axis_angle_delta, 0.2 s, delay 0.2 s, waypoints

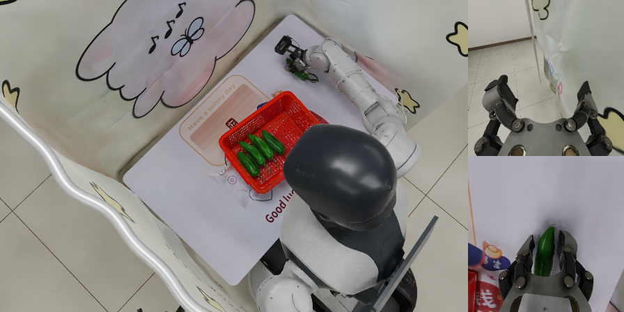R 464 -512 19, 50 4 -87, 7 -100 0, 47. L 253 440 342, 88 -39 -27, -40 -92 1, 121. Camera 133 265 1608, 16 -20 -97, -78 -62 0

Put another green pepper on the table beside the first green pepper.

right position: -0.1 0.6 3.3; rotation: -0.03 -0.51 -0.86 0.5; gripper: 4.8
